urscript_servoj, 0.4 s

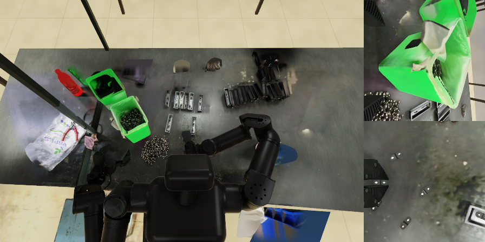R joints -83 -33 120 -134 -148 -10 -70, 216 -50 14, 1 0 -100, 19 -98 0, 8. L joints 61 10 49 -154 30 36 -33, 268 343 137, 79 -22 -58, -28 -96 -1, 108. Camera 0 27 1201, 37 -2 -93, -2 -100 2
servoj([-1.4437, -0.5811, 2.0919, -2.3342, -2.5799, -0.1793, -1.2265]) # right
rq_move(235) # right
servoj([1.0699, 0.1781, 0.8594, -2.6841, 0.5178, 0.6335, -0.5694]) # left
rq_move(0) # left

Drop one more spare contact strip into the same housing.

servoj([-1.4457, -0.5838, 2.0882, -2.3469, -2.5809, -0.1917, -1.2351]) # right
rq_move(255) # right
